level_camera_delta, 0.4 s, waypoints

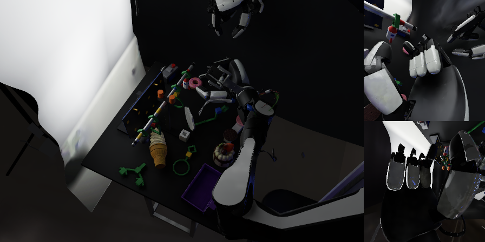R 148 633 738, -11 82 -56, 98 0 -20, 29, tips 36 99 71, 38 44 76, 22 74 7, 37 72 -7, 50 71 -23. L 62 691 578, -80 57 19, 22 -3 98, 27, tips 25 -97 78, 25 -43 79, 19 -76 9, 34 -74 0, 49 -77 -18. Camera 832, 0 84 54, 100 0 0

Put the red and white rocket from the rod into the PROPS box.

R500500500500500500506t500500500i500501500 L492522514501504508506t500500500i500499500
